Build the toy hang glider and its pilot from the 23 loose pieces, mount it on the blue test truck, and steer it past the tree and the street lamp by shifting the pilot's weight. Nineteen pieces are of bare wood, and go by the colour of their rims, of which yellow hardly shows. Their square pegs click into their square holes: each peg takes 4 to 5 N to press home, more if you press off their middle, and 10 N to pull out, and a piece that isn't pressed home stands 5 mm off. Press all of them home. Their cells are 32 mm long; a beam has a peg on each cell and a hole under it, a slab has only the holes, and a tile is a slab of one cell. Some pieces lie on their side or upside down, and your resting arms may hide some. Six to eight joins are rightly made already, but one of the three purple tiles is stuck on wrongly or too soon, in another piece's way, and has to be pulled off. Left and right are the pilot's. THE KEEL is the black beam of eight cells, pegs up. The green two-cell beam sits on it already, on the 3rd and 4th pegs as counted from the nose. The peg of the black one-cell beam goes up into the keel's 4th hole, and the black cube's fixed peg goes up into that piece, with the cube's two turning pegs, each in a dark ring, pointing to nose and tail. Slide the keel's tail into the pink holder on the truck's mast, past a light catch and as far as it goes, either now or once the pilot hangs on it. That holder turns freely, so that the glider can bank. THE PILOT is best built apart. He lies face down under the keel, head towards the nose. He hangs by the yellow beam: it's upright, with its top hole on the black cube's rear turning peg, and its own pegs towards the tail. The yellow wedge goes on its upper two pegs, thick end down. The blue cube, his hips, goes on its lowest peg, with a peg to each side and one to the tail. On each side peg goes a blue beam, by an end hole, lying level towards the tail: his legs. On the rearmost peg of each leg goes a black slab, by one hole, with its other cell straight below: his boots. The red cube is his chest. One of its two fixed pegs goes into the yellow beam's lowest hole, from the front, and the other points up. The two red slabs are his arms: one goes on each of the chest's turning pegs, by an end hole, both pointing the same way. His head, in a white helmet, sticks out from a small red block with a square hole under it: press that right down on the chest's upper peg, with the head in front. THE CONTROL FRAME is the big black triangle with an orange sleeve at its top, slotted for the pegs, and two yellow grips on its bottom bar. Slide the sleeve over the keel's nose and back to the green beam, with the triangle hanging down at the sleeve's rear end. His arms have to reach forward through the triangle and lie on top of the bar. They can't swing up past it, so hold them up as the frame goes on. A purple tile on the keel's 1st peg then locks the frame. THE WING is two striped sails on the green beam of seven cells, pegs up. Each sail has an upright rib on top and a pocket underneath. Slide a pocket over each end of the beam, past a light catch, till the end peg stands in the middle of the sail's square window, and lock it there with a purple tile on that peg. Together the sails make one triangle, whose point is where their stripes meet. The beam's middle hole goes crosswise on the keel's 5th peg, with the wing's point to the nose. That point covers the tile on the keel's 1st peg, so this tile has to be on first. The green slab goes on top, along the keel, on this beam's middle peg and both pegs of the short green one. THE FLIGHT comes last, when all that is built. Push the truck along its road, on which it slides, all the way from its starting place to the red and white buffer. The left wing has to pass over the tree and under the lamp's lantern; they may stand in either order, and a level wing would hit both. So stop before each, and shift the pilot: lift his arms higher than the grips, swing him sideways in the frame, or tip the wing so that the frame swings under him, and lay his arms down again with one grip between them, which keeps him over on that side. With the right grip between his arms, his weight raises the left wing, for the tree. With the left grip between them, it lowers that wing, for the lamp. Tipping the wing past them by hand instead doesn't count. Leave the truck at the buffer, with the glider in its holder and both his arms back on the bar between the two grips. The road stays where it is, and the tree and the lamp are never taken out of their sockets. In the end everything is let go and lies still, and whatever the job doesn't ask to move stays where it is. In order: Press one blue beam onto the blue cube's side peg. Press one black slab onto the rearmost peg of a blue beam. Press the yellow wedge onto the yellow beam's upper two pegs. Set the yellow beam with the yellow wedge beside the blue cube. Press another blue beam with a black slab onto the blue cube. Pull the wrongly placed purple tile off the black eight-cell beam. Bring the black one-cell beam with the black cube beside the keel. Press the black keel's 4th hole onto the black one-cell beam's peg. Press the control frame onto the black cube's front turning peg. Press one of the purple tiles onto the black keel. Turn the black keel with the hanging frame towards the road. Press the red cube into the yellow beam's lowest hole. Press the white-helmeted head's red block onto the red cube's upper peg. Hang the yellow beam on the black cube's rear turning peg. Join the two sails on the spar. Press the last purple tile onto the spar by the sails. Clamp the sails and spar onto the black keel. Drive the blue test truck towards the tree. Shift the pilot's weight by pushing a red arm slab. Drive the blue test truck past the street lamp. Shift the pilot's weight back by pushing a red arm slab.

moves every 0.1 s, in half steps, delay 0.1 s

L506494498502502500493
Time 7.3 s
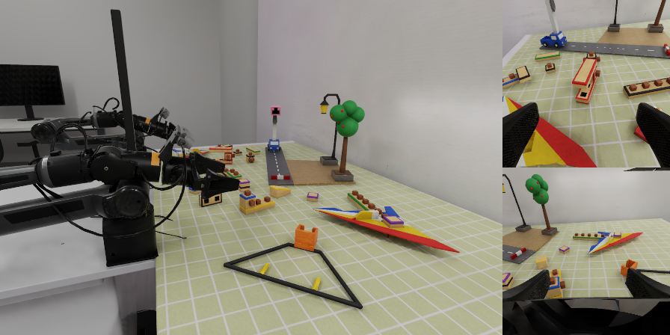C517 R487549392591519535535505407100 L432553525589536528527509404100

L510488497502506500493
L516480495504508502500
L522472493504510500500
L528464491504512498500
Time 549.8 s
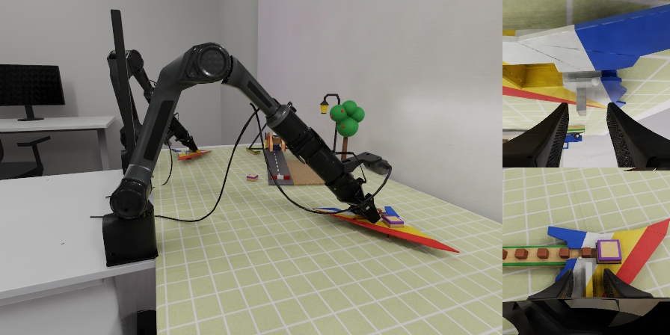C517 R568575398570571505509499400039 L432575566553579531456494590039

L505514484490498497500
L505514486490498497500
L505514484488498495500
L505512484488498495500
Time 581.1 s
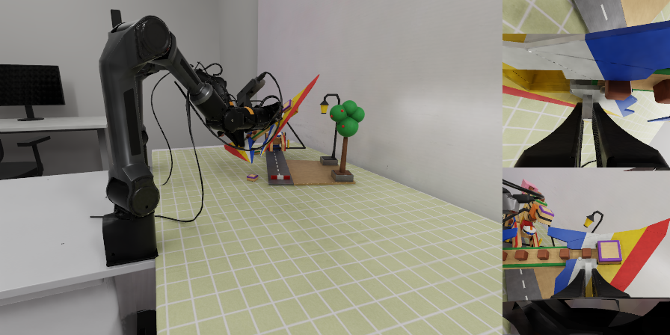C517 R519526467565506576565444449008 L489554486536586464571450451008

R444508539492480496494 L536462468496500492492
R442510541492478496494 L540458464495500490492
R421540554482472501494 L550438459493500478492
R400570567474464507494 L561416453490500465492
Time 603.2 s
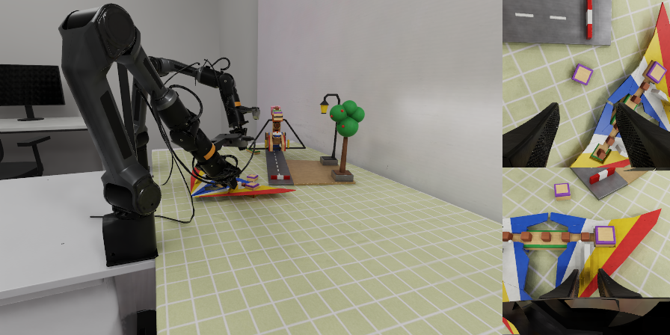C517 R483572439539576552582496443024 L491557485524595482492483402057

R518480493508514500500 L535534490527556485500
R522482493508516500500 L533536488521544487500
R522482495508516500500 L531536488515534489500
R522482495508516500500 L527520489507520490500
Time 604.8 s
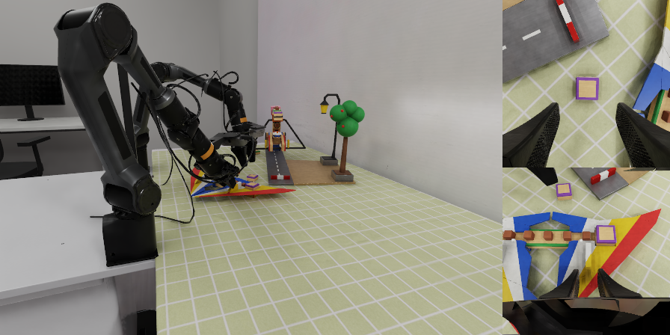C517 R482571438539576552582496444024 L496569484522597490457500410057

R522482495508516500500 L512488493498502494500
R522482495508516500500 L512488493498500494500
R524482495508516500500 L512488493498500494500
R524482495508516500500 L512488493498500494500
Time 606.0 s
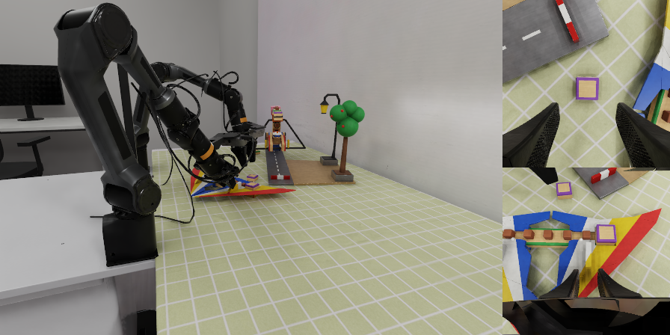C517 R482571438539576552583496444024 L496569484522597490457500410057

R522480497510518501500 L512494493498502494500
R524480497508516500500 L514500491498500494500
R524482495508516500500 L516504491498500494500
R524480495508516500500 L517508489498502494500
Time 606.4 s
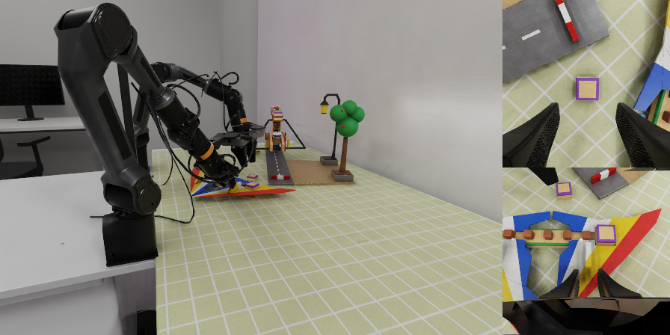C517 R482571438539576552583496444024 L496570484522597490457500410057

R524480497510516501500 L517508489498502494500
R524480497510516501500 L517508487498502494500
R524480497510516501500 L515504489496502494500
R524480497510516501500 L515504489496502494500
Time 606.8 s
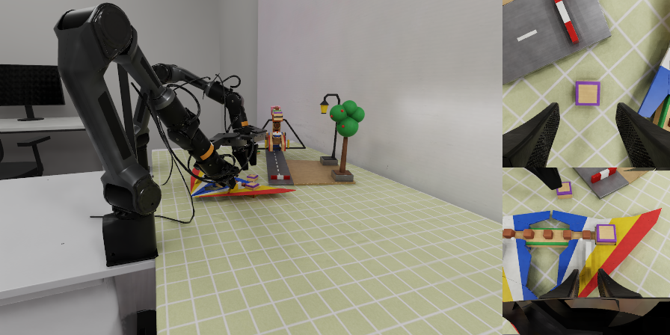C517 R482571438539576552583496444024 L497572484522597490457500410057

R524480497508516500500 L517506489498502494500
R524480497508518500500 L515510489498500494500
R524480495508516498500 L515510489498502494500
R524480497510518501500 L517510489498502494500
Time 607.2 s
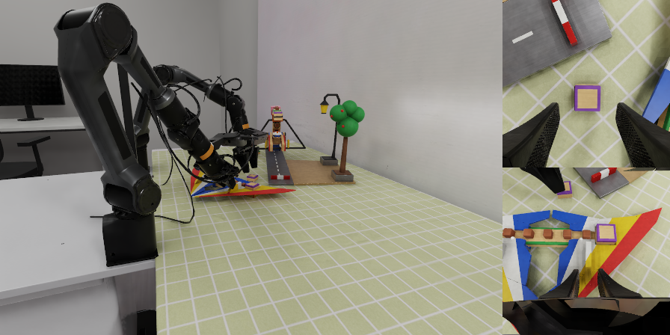C517 R482571438539576552583496444024 L498574483522597489457500410057

R524480497510516501500 L514510491
R524480497510516501500 L514512491
R524480497510516499500 L515510489498502494500
R524480497508516498500 L515510489496502494500
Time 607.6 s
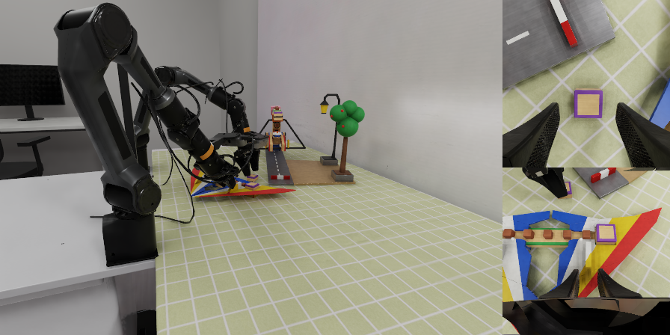C517 R482571438539576552583496444024 L498577483522597490457500410057

R524480497508516500500 L515510487496502494500
R524482495508516498500 L513508489
R524480497508516500500 L509504490498500496460
R524480497510518501500 L509500490498500496460
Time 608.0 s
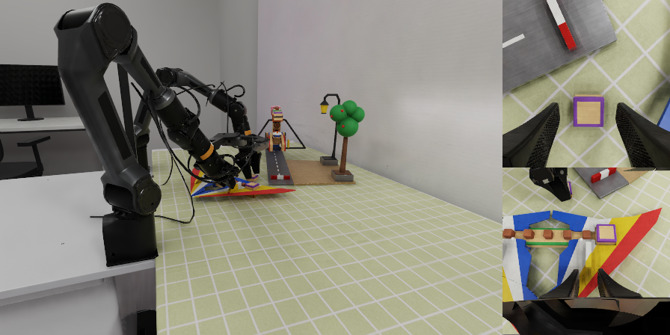C517 R482571438539576552582496444024 L500579482523597489456500410050

R524480495508514498500 L507496490498500496460
R524480497510516501500 L508496492498500496470
R524480497508516498500 L506496492498500496470
R524480497508516500500 L508496492498500496470
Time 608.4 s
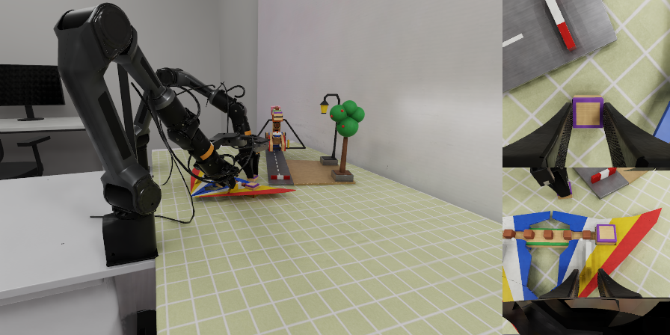C517 R482571438539576552583496444024 L500580482523597489456500410030

R524480495508516500500 L508496492
R524480495510516501500 L508496492
R524480497510516501500 L506496492
R524480497510516499500 L506496492
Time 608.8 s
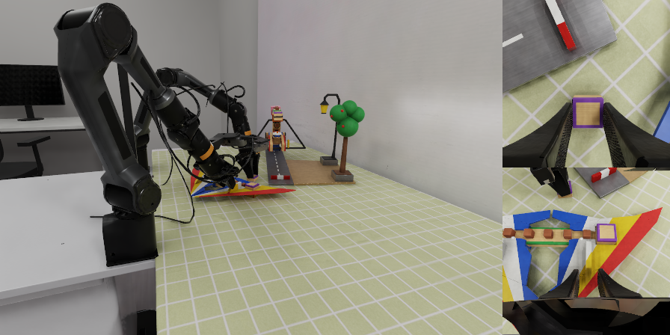C517 R482571438539576552583496444024 L500580482523597489456500410030

R526480497508516498500 L506496492
R524480495508518500500 L506496492
R524482495508516500500 L506496492
R524480497510516501500 L506496494
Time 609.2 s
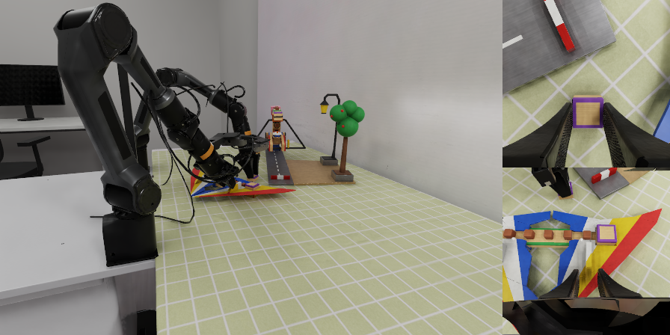C517 R482571438539576552583496444024 L500580482523597489456500410030

R524480497510516501500 L506496496
R524480497510516501500 L504496496
R524480497508516498500 L504496496
R524480495508516498500 L504496496
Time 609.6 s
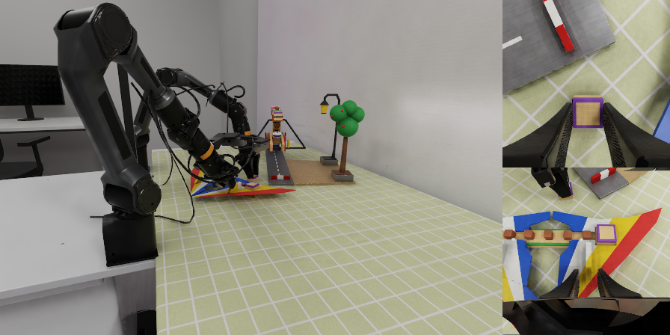C517 R482571438539576552582497444024 L500580482523597489456500410030

R524480495508516498500 L506496496
R524482495508516500500 L504496496
R524480495508516500500 L504498496
R524480495508516500500 L504498496
R524480497510516501500 L504498496
R524480497510516501500 L504496498
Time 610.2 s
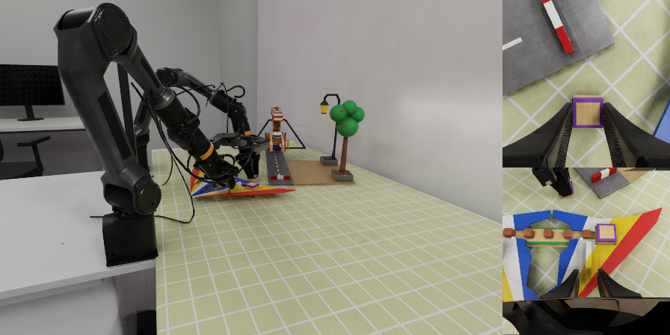C517 R482571438539576552583496444024 L500580482524597489456501410030

R524480497510518501500 L504498498
R526480497510518499500 L504498498
R526480497508516498500 L504496498
R524480497508516500500 L504496498
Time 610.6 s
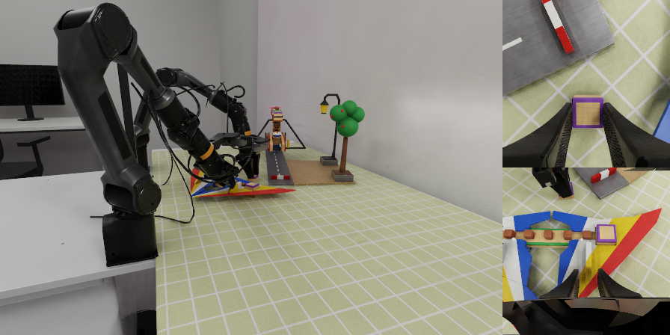C517 R482571438539576552582497443024 L500580482524596489456501410030

R524482495508516498500 L504498498
R524482495508516500500 L504498498
R524480497510518501500 L504496498
R524482495508516500500 L504496498
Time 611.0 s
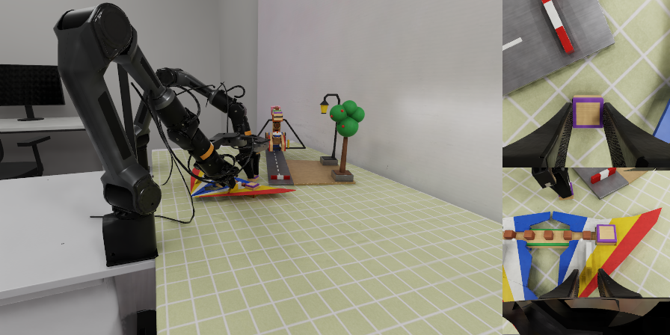C517 R482571438539576552582497444024 L500580482524596489456501410030

R524482495508516500500 L504498498
R524480495508516500500 L502466496
R524480497508516500500 L502434496498500496490
R524480497510516501500 L474412491498502494490
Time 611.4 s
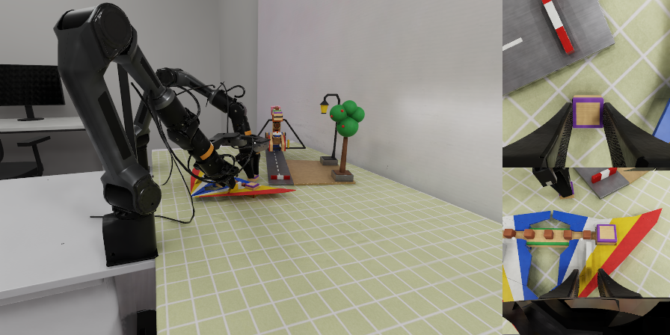C517 R482571438539576552583496444024 L500579482524596489456500410030

R524480497510516501500 L449398487498504492490
R524480497510516501500 L407408483498510492490
R526480497510518499500 L377426480498512494490
R526480497508518498500 L357454479500516498490
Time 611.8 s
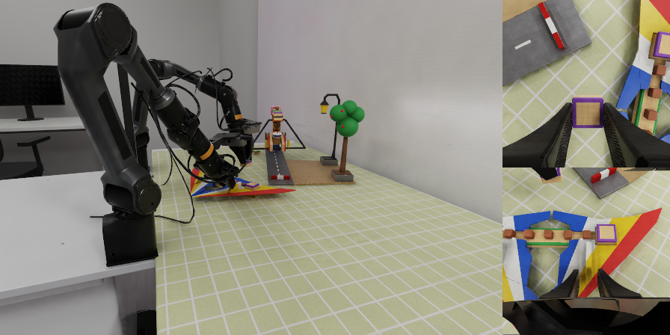C517 R482571438539576552583496444024 L491564479527595487454501411030

R524480495508518500500 L353472476500516498490
R524482495508516500500 L375500478500516500490
R526480495508516498500 L395522481500514502490
R526480497510516499500 L438542489500510500490
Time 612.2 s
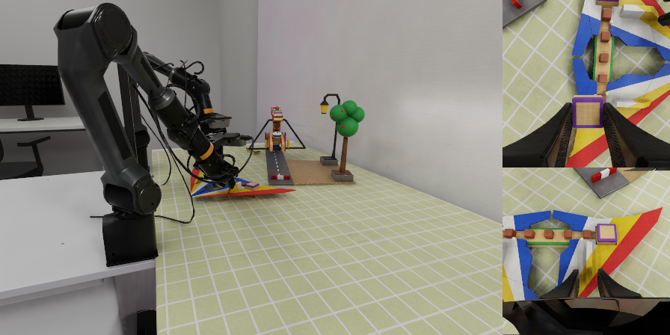C517 R482571438539576552583496444024 L467561475524596484445500416030

R526480497508516498500 L468554494
R524480495508516500500 L492534496
R524482495508516498500 L500516496
R524482495508516500500 L502504496
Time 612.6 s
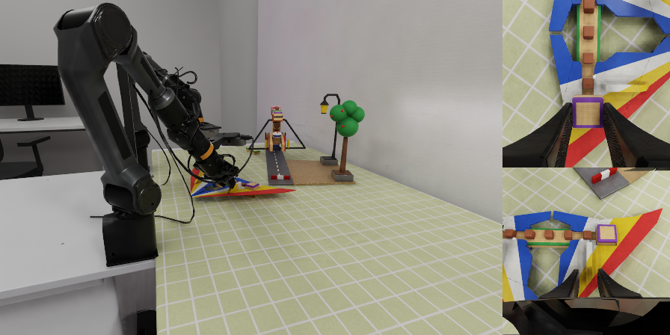C517 R482571438539576552583496444024 L461568474524596484443500418030

R524480497510518501500
R526480495508516498500
R524480495508516500500
R526482495508516500500
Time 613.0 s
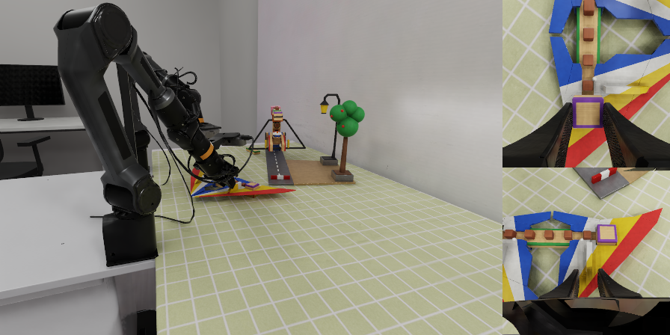C517 R482571438539576552583496444024 L461568474524596484443500418030

R524480495508516500500
R524480497510518501500
R526480497510518499500
R526480497510518501500
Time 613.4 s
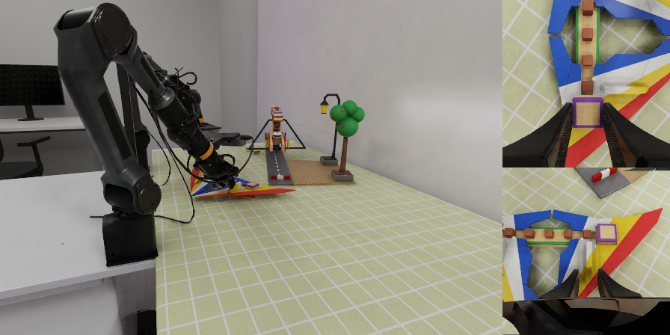C517 R482571438539576552583496444024 L461569474524596483443500418030

R526480495508516500500
R524482495508516498500
R524480497508516500500
R524480497510518501500
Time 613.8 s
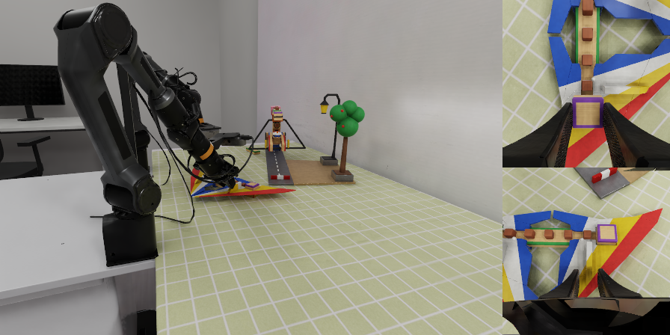C517 R482571438539576552583496444024 L461569474524596483443500418030

R526480495508516498500
R524480497508516500500
R526480495508516498500
R526480495508516498500
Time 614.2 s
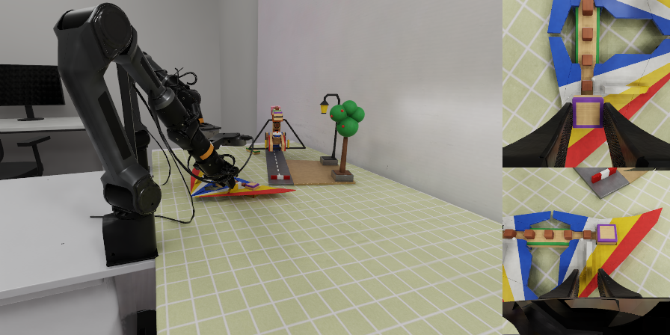C517 R482571438539576552583496444024 L461569474524596483443500418030

R526480497510516501500
R526480497510516501500
R524480497510516501500
R526480495508516498500
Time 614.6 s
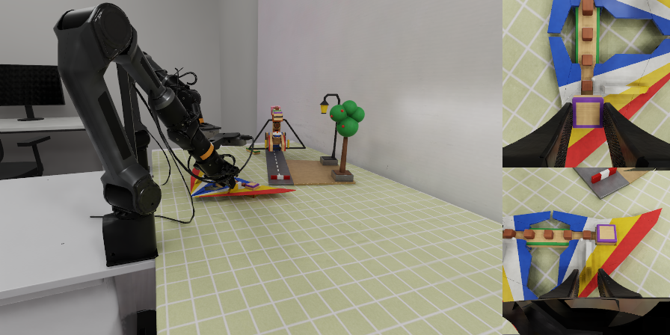C517 R482571438539576552583496444024 L461569474524596483443500418030

R524480495508516498500
R524480495508516500500
R524482497508516500500 L500504502502502502490
R524482497510516501500 L498510504504502502490
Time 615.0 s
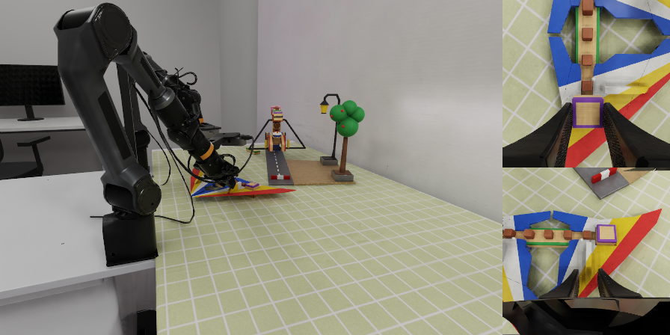C517 R482571438539576552583496444024 L461569474524596483443500418030

R524480497510518501500 L498512506
R524480497510518501500 L496510506504502502490
R524482495508516498500 L496510508
R524482495508516500500 L498506506
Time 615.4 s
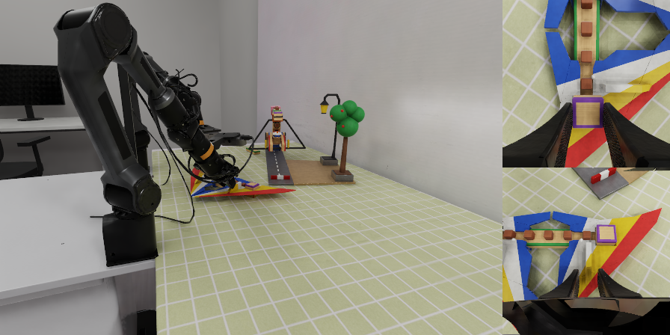C517 R482571438539576552583496444024 L460571474523596484442500418030

R524482495508516500500 L500504506
R524482495508516500500 L502502504
R522482497508516500500 L502500504
R522482497510516501500 L502500504
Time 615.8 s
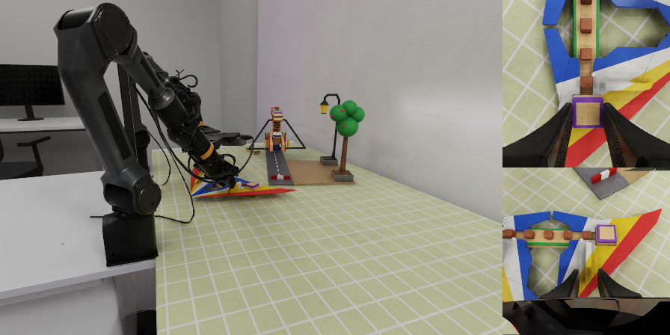C517 R482571438539576552583496444024 L460571474522596484442500418030

R524480497510516501500 L502500504
R524482495510518501500 L502500504
R522482495508516500500 L502500504
R522482495508516500500 L502500504
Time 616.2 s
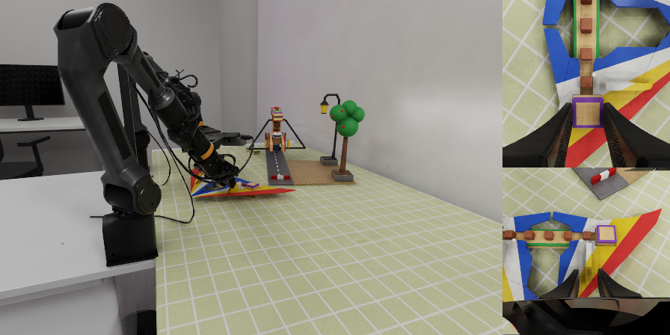C517 R482571438539576552583496444024 L460571474522596484442500419030

R522482495508516500500
R524482495508516500500
R524482495508516500500
R524482497508516500500
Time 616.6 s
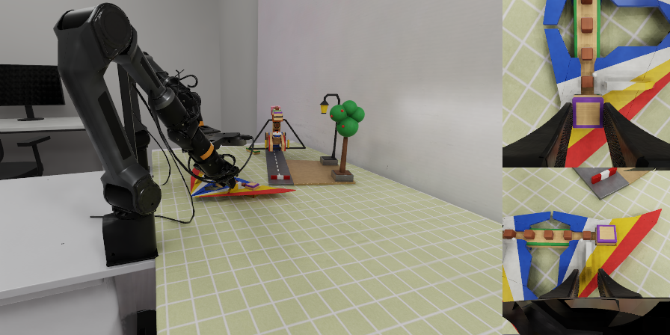C517 R482571438539576552583496444024 L460571475523596485441501419030

R522482497510516501500
R522480497510516501500
R524482497510518501500
R522482495508516500500
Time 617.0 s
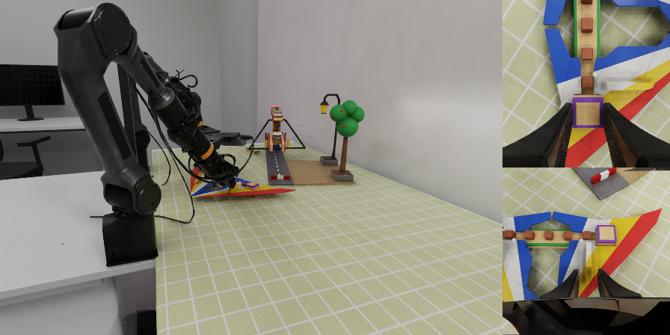C517 R482571438539576552583496444024 L460571475523596485441501419030

R522482495508516500500
R524482495508516500500
R524482495508516500500
R524482495508516500500
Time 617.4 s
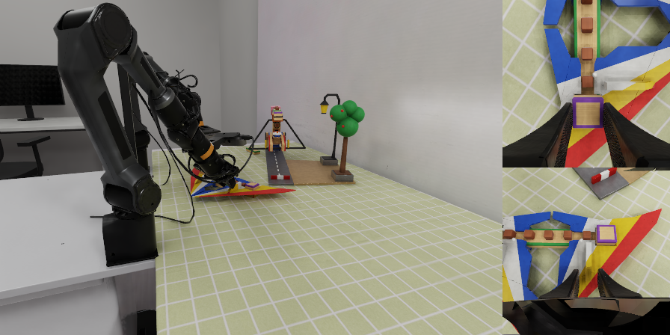C517 R482571438539576552583496444024 L460571475523596485441501419030

R522482497508516500500
R522482497510516501500
R524480497510516501500
R524480495510518501500
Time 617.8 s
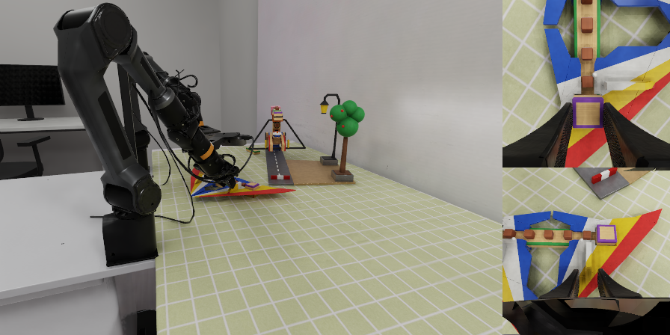C517 R482571438539576552583496444024 L460571475523596485441501419030

R522482495508516500500
R522482495508516500500
R524482495508516500500 L502500498502500500490
R524482495508516500500 L504498498
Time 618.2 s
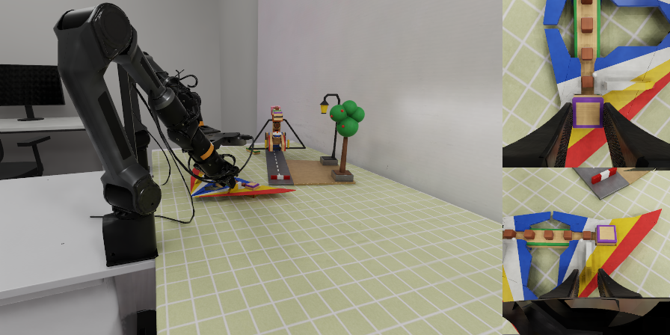C517 R482571438539576552583496444024 L460571475522596485441501419030

R524482497508516500500 L504498498
R522480497510516501500 L502496498
R522480497510516501500 L502494496
R522482497510518501500 L502494496
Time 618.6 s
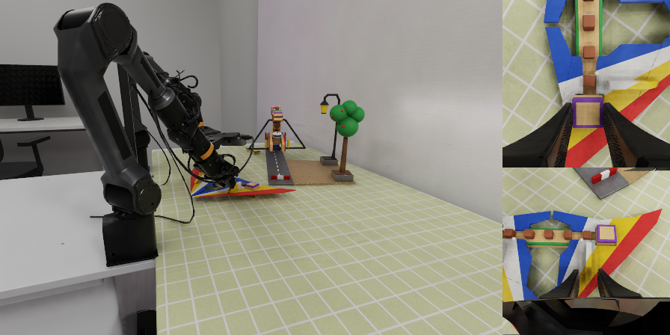C517 R482571438539576552583496444024 L460572475522596486441502419030

R522482497508516500500 L502494496
R524482495508516500500 L502494496
R524482495508516500500 L502494496
R524482495508516500500 L502496496
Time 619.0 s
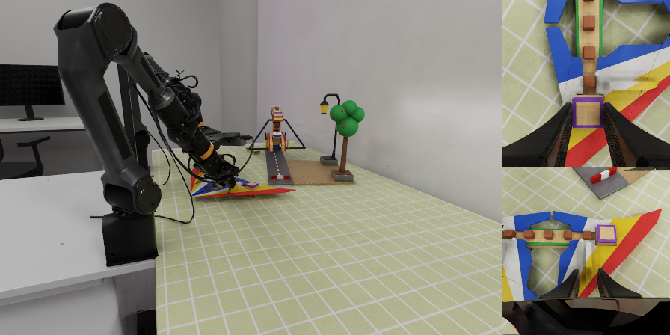C517 R482571438539576552583496444024 L460572475522596486441502419030

R524480497510516501500 L500496498
R524480497510516501500
R524482497510518501500
R524482495508518500500
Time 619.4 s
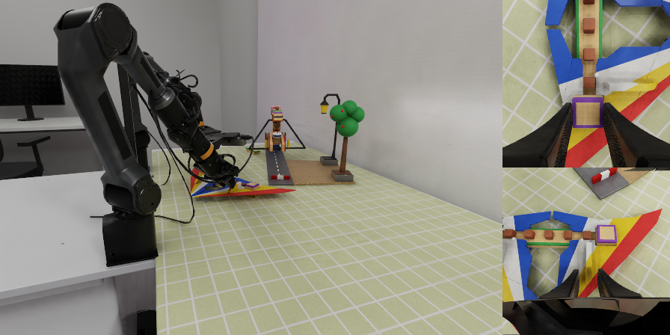C517 R482571438539576552583496444024 L461571475523596486441502419030

R524482495508516500500
R524482495508516498500
R524482497508516500500
R524482497508516500500
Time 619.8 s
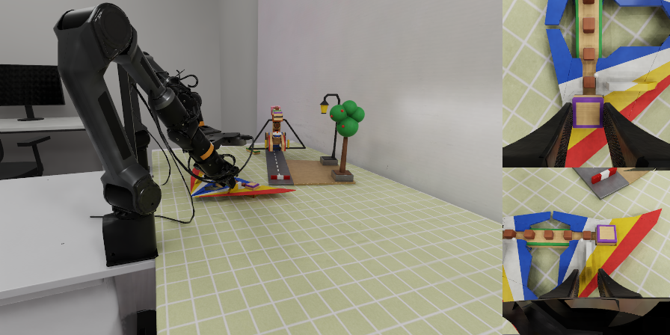C517 R482571438539576552583496444024 L461571475522596486441502419030

R524482495508516500500
R524482495508516500500
R524480497510516501500
R524480497510516501500
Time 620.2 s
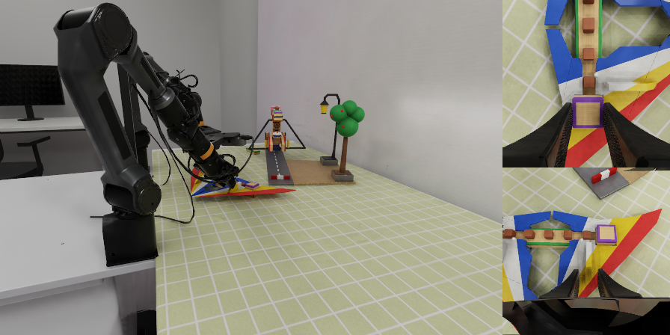C517 R482571438539576552583496444024 L461571475522596486441502419030

R524482497510518501500
R524482495508518500500
R524482495508516500500
R524482495508514498500
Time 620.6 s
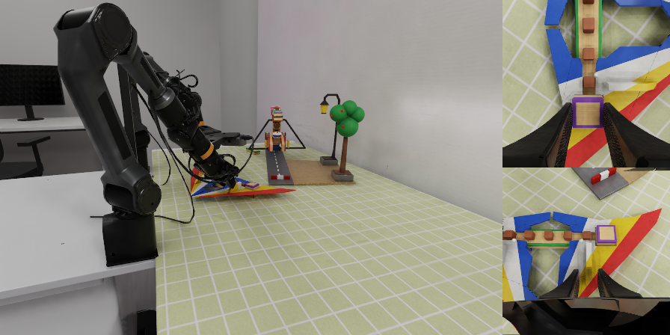C517 R482571438539576552583496444024 L461571475522596486441502419030

R524482495508516500500
R524482497508516500500
R522482495508516500500
R522482497508516500500
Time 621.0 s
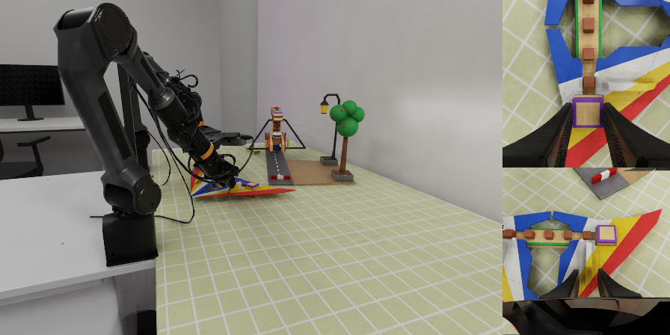C517 R482571438539576552583496444024 L461571475522596486441502419030

R524480497510516501500
R524480495510518501500 L500500498
R524482497510518501500 L500500496500498500490
R524482497508516500500
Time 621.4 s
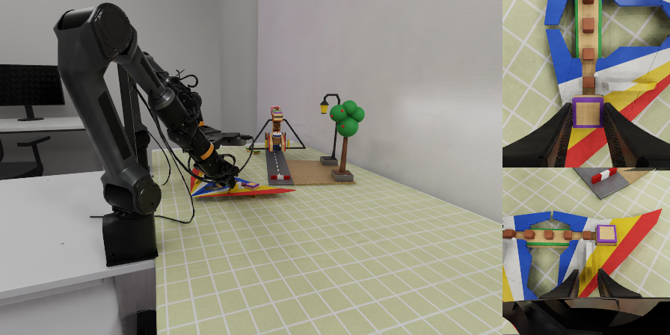C517 R482571438539576552583496444024 L460571475522596486442502419031

R524482495508516500500
R524482495508516500500
R524482497508516500500
R522480497508516500500
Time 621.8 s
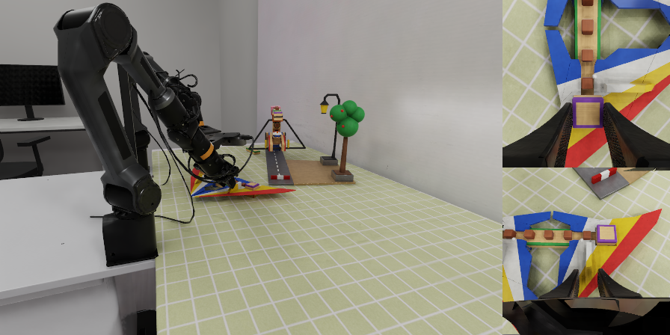C517 R482571438539576552583496444024 L460571474523596486442502418031

R522482497508516500500
R524480497510516501500
R526480497510516501500
R524480497510516501500
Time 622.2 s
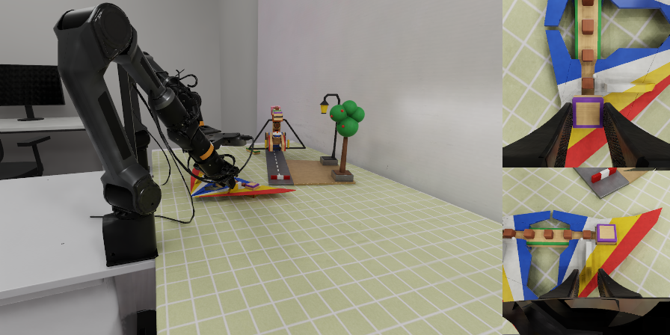C517 R482571438539576552583496444024 L461571474523596486442502418031

R524480495508516500500
R526480495508518498500
R526480495508516498500
R526480497510518501500
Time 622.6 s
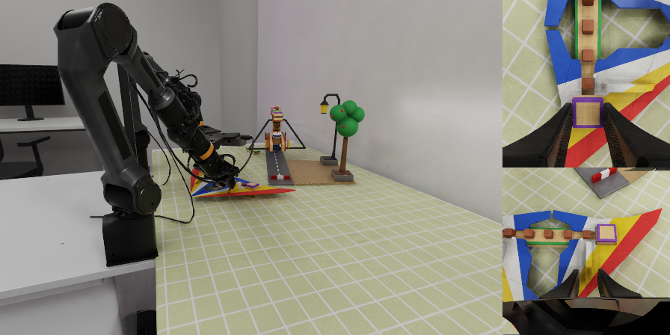C517 R482571438539576552583496444024 L461571474523596486442502418031

R524480497510516501500
R524480497510516501500
R524480497508516500500
R524480495508516498500
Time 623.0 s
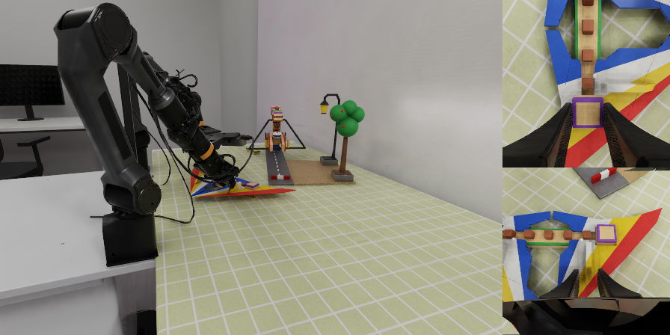C517 R482571438539576552583496444024 L461571474523596486442502418031

R524480495508516498500
R524480497510516501500
R524480497510516501500
R524480497508516500500
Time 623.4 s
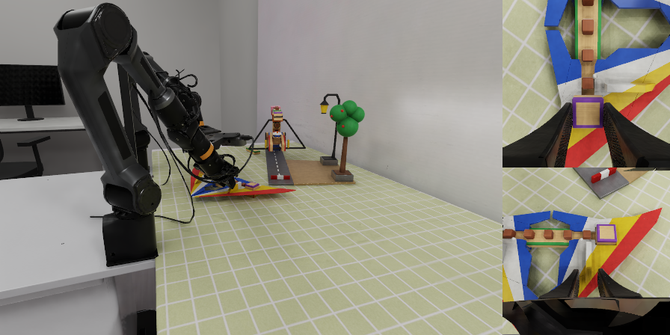C517 R482571438539576552583496444024 L461571474523596486442502418031

R524480495508516498500
R524480497508516498500
R524480497510516501500
R526480497510516501500
